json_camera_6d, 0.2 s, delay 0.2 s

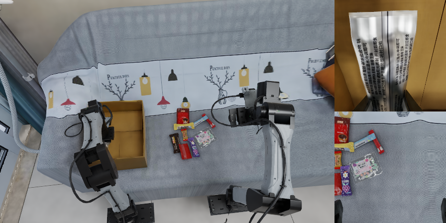R 298 21 780, -4 6 100, 99 -11 5, 98. L -300 150 957, -7 60 80, 99 -4 12, 26. Camera 985, -3 -53 -85
{"right": {"position": [0.298, 0.021, 0.780], "rotation": [-0.114, -0.992, 0.058, 0.993, -0.112, 0.047], "gripper": 0.098}, "left": {"position": [-0.300, 0.150, 0.957], "rotation": [-0.103, -0.802, 0.588, 0.992, -0.041, 0.118], "gripper": 0.026}}

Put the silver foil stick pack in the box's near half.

{"right": {"position": [0.298, 0.021, 0.780], "rotation": [-0.114, -0.992, 0.058, 0.993, -0.112, 0.047], "gripper": 0.098}, "left": {"position": [-0.306, 0.168, 0.982], "rotation": [-0.099, -0.767, 0.633, 0.992, -0.029, 0.121], "gripper": 0.022}}
